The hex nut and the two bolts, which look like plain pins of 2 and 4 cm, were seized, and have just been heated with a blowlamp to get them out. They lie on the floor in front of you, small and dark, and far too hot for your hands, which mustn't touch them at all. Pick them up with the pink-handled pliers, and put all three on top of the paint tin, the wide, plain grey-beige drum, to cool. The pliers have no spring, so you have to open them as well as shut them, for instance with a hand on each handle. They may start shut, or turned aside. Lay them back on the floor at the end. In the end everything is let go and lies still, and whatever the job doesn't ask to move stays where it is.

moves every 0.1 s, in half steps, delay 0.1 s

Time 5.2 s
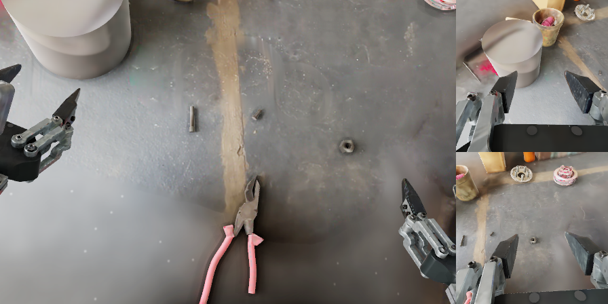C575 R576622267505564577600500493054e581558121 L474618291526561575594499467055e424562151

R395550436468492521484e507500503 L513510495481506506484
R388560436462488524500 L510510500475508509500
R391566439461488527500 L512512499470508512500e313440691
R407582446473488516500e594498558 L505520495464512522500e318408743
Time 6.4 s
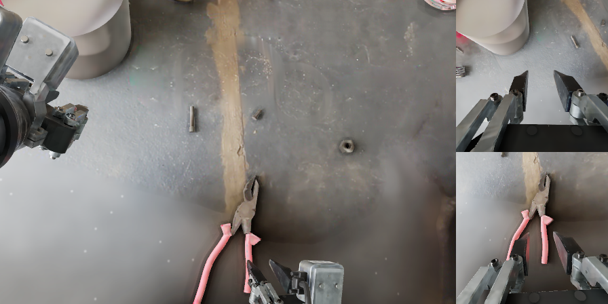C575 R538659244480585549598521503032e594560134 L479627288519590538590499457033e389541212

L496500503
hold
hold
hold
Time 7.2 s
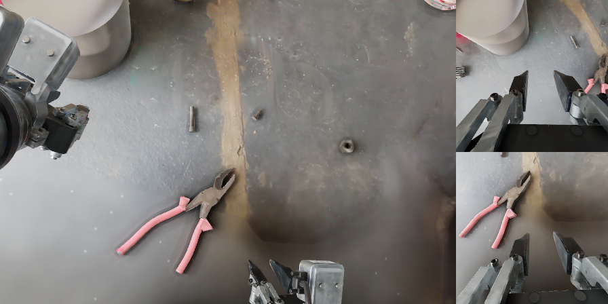C575 R538659244480585549598521504032e594560134 L479627288519590538590500457033e389540214

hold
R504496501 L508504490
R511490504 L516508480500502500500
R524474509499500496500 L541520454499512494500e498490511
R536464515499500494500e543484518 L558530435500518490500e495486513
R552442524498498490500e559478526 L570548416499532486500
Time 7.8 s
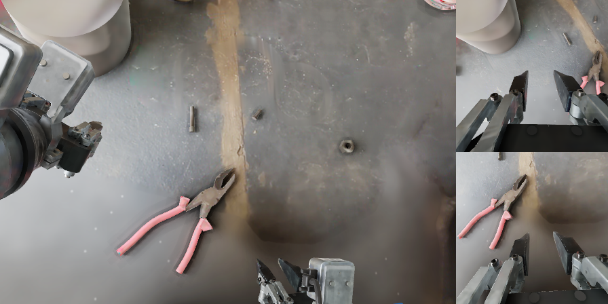C575 R542656245482586548598519503032e597559135 L484630283523590538588498453033e389539215

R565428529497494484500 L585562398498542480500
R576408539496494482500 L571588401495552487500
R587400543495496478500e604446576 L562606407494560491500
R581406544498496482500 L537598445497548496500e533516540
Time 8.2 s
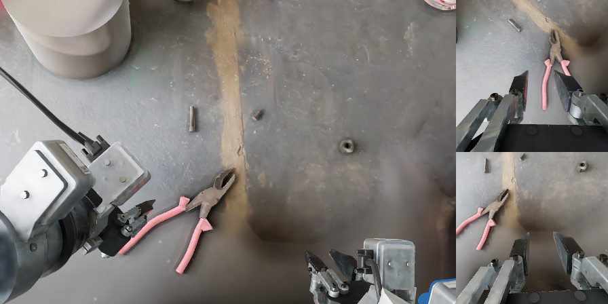C575 R557642249490590543600509504032e609554141 L501643264545586525566488426033e390540216

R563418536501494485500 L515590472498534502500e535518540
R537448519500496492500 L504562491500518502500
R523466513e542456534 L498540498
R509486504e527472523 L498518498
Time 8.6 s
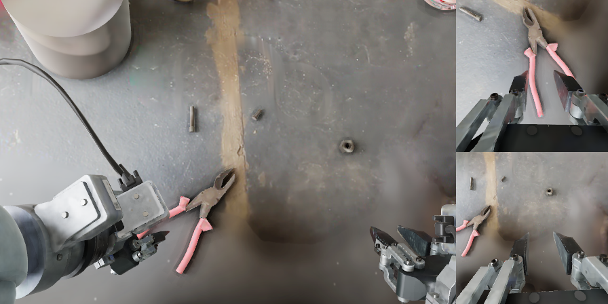C575 R568628255497590542600500506032e624543153 L505658258549586515549487414033e396543222

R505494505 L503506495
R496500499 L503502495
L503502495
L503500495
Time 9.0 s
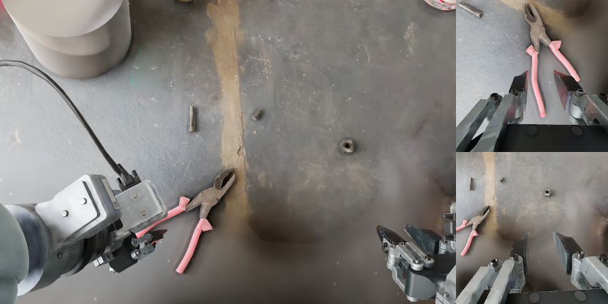C575 R570627255497590543600500507032e627540155 L504660259549586515549487414033e396544222

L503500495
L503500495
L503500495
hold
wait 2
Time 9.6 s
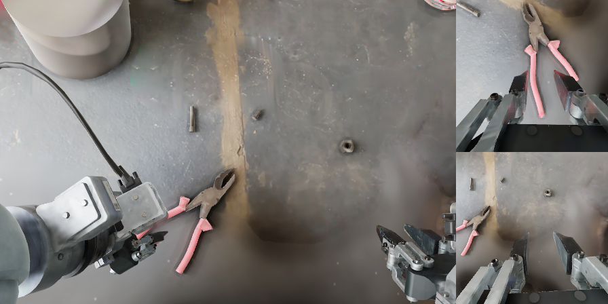C575 R570627256497590543600500507032e627540155 L505660258549586515549487414033e397544222

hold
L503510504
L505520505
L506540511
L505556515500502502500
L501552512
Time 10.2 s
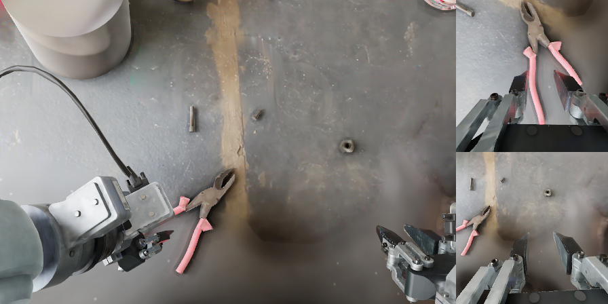C575 R569627255497590543600500507032e627540155 L507665259550585514548486413033e400547223

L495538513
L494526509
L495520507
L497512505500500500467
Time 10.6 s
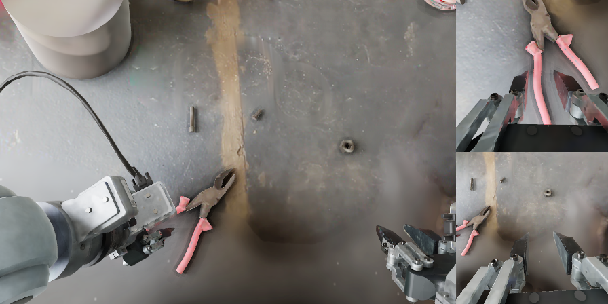C575 R569627255497590543600500507032e627540155 L508671260550586514548487413033e404550224

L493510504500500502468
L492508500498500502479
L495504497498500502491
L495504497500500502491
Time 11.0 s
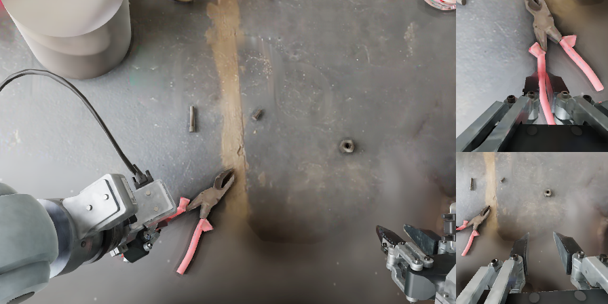C575 R569627255497590543600500507032e627540155 L508672261550585515548487413010e405550224

L495504497500500500491
L496504499
L496504499
L496504499
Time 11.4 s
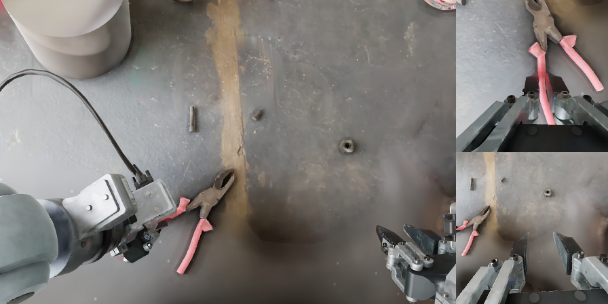C575 R569627255497590543600500507032e627540155 L508672261550585515548487413010e404550224

L496504499
L496504499
L496504499
L496504499
L496504499
L496504499
L496504499
L496504499
L496504499
L496504499
R502502502500502502500 L496494499
R503502505502502502500 L496484499
R512504510509508502500e517478511 L509460506
R515508513513514503500e520474508 L530438516
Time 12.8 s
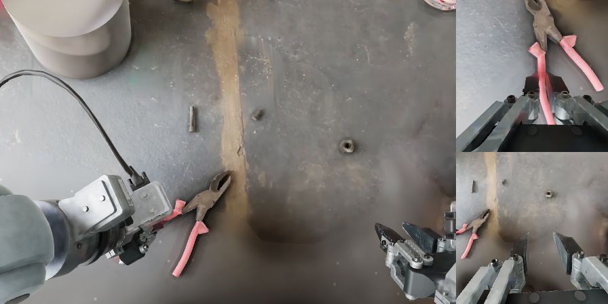C575 R569627257496589545600501505032e627539155 L506671259548587513548487413010e404550224

R517516513521520504500 L567416537505502493491
R514518519528526504500 L586410547507504492491
R506528511528530506500 L608414557507504492491
R503530514530532506500 L621422562506504491491
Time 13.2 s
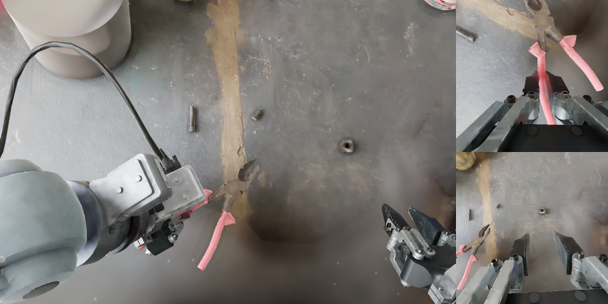C575 R572628262502579561599506489032e627539153 L517659264549586513546487412010e406549228

R498536509527530502500 L627434567506504491491
R496538509527528501500 L619448571505504495491e585506562
R492540510522524499500 L613460568505502495491e587498563
R491544508516520499500 L606466568505502497491
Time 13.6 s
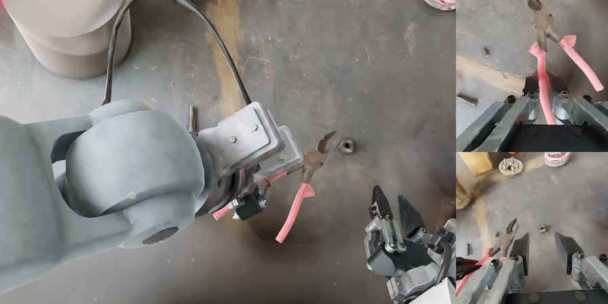C575 R571633266515564576595513470032e617550148 L541648274553584513542487410010e421552237

R492536510510514498500 L585478554
R493532508506508499500 L571482546504500497491
R497522507 L544488536e542482534
R497516505 L529490529e527476533
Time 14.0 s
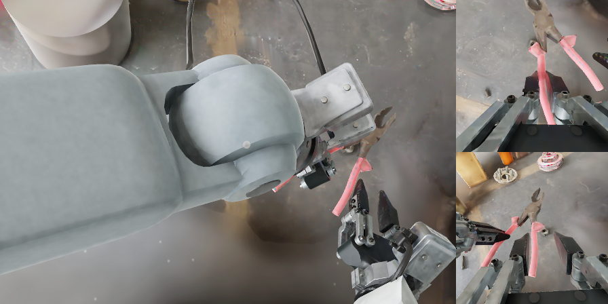C575 R569639268522558579592515463032e608558148 L558645282554583513541487410010e436552245

R498506502 L513490522
L509490512
L508490509
L508490509
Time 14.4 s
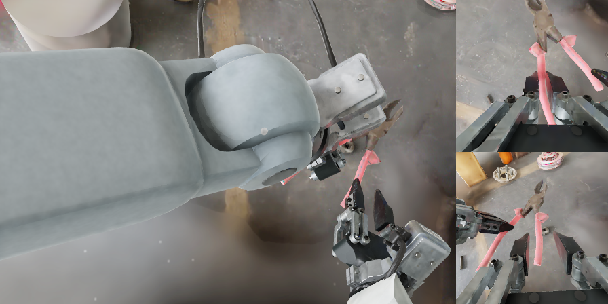C575 R569640269522558579592515463032e606558149 L559645284554583514541488410010e438549248

L508490507
L505492505
L505492503
L503494504
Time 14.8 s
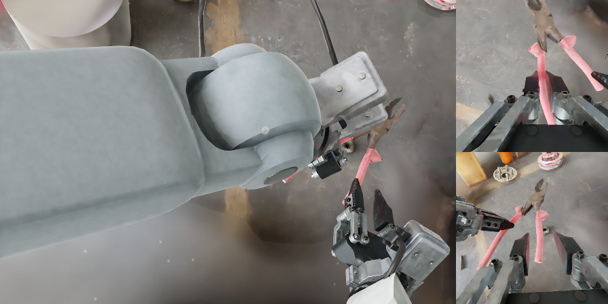C575 R568640269522557579592515463032e606558149 L560645285554583514541488410010e439549248

L502496502
hold
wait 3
R503508505
R504516509498500498500
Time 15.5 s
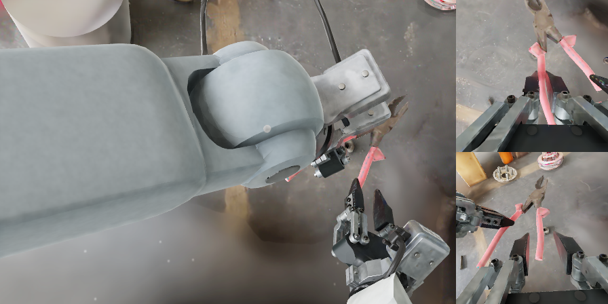C575 R569640269522557579592515463032e606559149 L560644285555582514541488410010e439549249

R504524518496500499500
R503528526494498501500 Le503478522
R505522522 Le503472526
R506514517 L497502505
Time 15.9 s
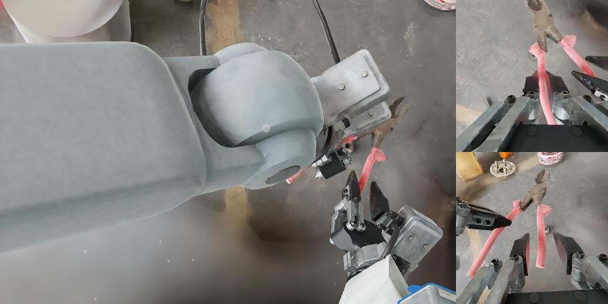C575 R570645273522559577592514463032e605560152 L561644285555582514542488410010e439547250

R500508508500500500468
R499502504500500500468
R496500501500500500480
R496500501500500502491
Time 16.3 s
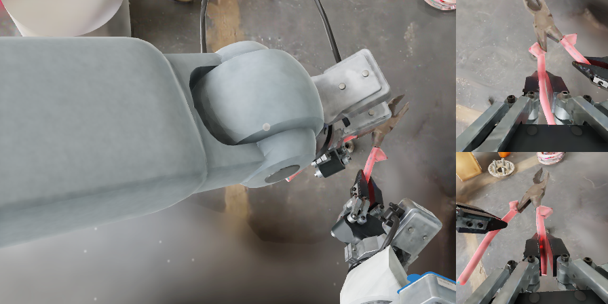C575 R570646274522559577592513463010e605561153 L561644285555582514541488410010e439546251

R498500500500500502491
R498500500500500500491
L500500500500500500514
L498500500500500500514
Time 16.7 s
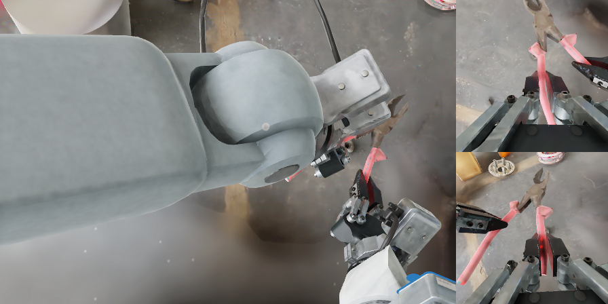C575 R570646274522559577592513463010e605561153 L561644285555582514541488410010e439546252

L498500500500500500511
hold
hold
hold
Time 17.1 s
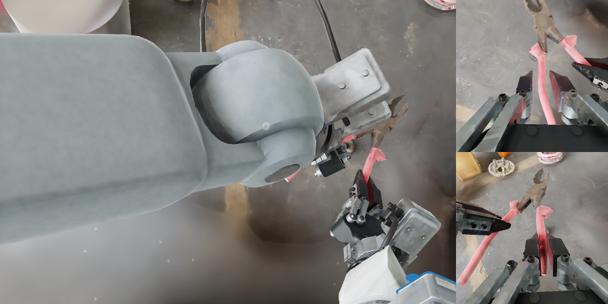C575 R570646274522560577592513463010e605561153 L561644285555582514541488410022e439546252

hold
R500498502497502505491 L502502500499498494500
R500498502492502510491 L502506500498496490500
R501494506490500512491 L498514498500492480500e479508488
R504492509489500515491 L500514500504490471500e468516476
R504490509488500513491 L491522494500492482500
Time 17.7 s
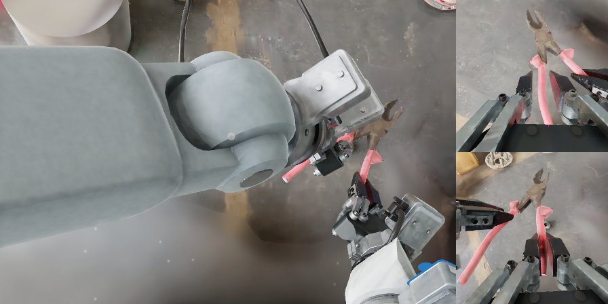C575 R570647273518567572591518462010e606560154 L562643287564574518543484411022e436547250

R504488509492500510491 L494520489496494491500
R504492507497500505491 L502506500497498496478
R503494505 L498504500498500500478
R502496502 L500502500500500500487
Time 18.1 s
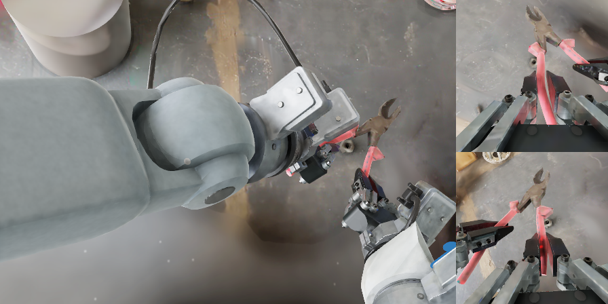C575 R570646274514571569590521461010e608559154 L561646285568570519545480413013e434549247

R502496502 L502500498500500500488
R502498502 L502500498500500500488
hold
R495502495 L494504491
R489506488 L486508484
